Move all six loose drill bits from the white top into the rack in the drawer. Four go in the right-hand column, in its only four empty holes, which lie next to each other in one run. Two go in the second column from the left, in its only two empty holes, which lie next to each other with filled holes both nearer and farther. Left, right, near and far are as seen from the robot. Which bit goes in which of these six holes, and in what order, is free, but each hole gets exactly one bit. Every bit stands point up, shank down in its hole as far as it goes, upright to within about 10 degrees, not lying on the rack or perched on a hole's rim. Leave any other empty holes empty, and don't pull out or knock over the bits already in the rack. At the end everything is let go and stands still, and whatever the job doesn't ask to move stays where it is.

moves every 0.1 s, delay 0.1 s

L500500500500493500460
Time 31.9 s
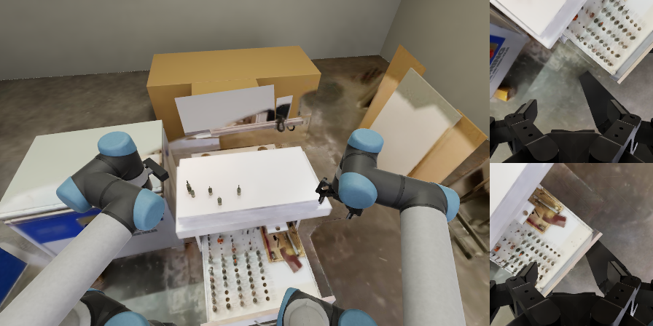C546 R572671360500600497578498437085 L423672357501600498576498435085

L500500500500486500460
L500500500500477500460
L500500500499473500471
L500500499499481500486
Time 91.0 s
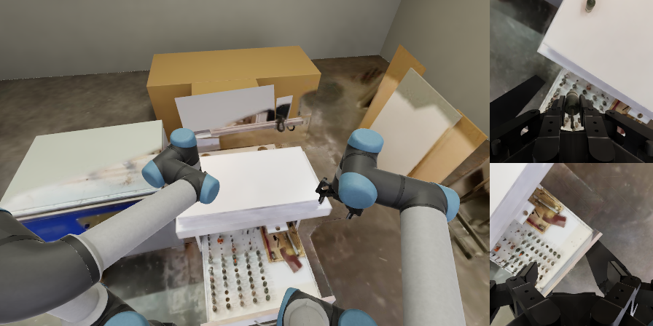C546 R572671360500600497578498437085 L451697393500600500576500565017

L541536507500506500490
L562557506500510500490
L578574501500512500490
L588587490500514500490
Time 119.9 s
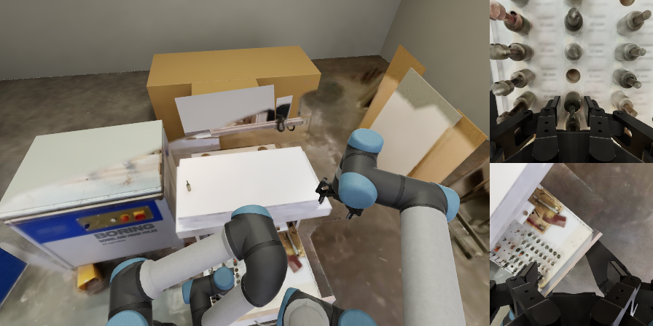C546 R572671360500600497578498437085 L480811329499600500598501519030

L500466500
L500457500
L495448510
L489445520
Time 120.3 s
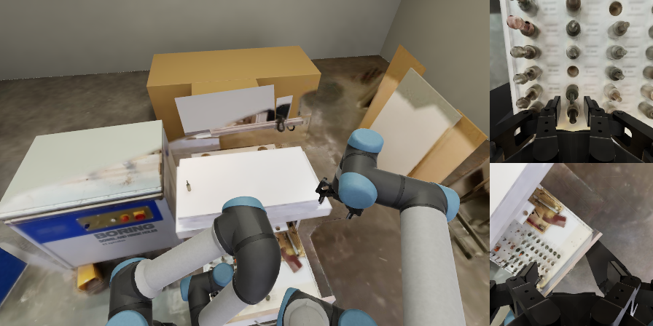C546 R572671360500600497578498437085 L480799329499600500598501519030

L482448534500500499510
L478452539500500499510
L476456544500500500510
L476456545
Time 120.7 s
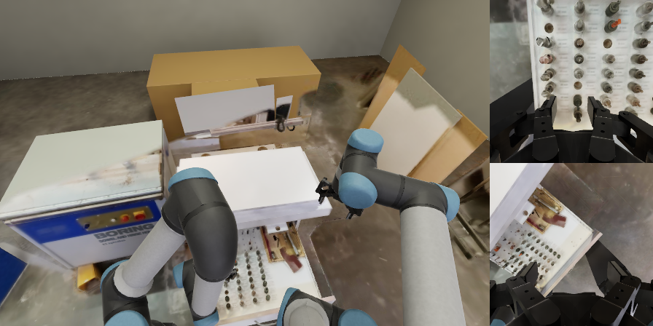C546 R572671360500600497578498437085 L473781341500600500598500519039

L476458546
L475459547
L476460547
L476459548
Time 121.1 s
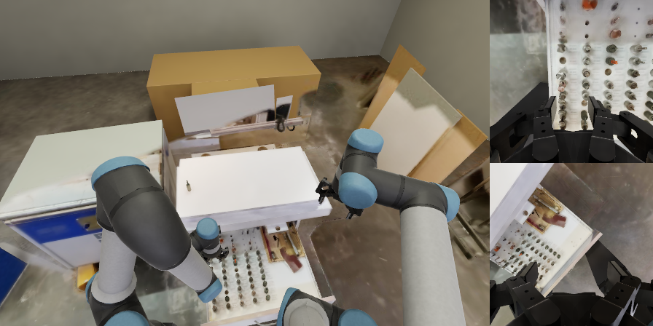C546 R572671360500600497578498437085 L465766357499600499598501519040

L475460548
L475460549
L475461549
L475461549
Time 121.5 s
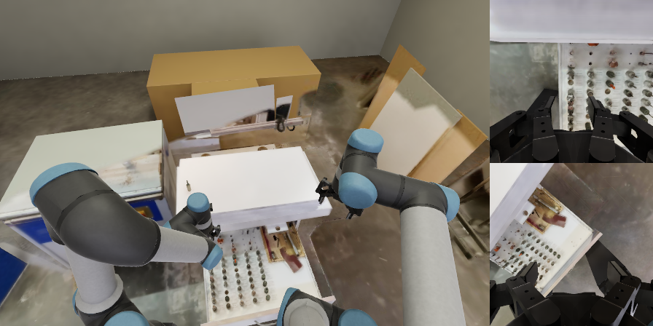C546 R572671360500600497578498437085 L456752375499600499598501519040

L474461548
L474461549
L474461549
L474462549
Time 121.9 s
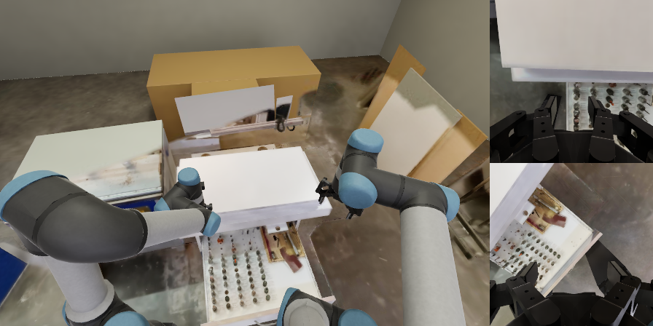C546 R572671360500600497578498437085 L448740390499600499598501519040

L473463548
L473463549
L475465547
L476467544
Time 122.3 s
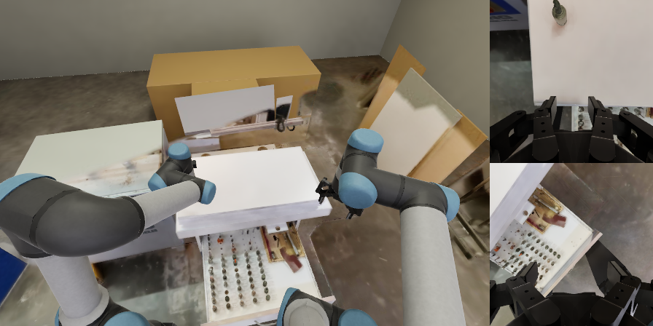C546 R572671360500600497578498437085 L438724411500600500598500519040

L480474535
L484479528
L492490515
L496496506
